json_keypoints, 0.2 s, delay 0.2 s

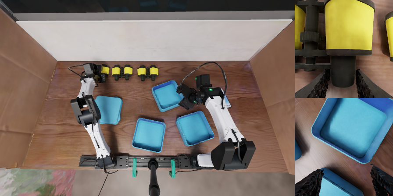R 352 -179 165, 24 33 -91, 80 -60 -1, 65. L 587 385 30, 55 -3 -83, 0 -100 3, 34. Camera 65 28 898, 38 1 -93, 0 -100 -1
{"right": {"points": [322.6, -218.7, 274.5, 317.6, -153.8, 165.1, 385.5, -205.2, 164.6]}, "left": {"points": [520.4, 388.0, 130.3, 586.5, 358.2, 31.0, 586.6, 411.7, 29.4]}}

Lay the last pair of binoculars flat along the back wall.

{"right": {"points": [322.6, -218.9, 274.4, 317.4, -153.7, 165.1, 385.7, -205.3, 164.6]}, "left": {"points": [518.4, 390.8, 126.7, 583.2, 380.3, 25.8, 582.9, 400.3, 25.5]}}
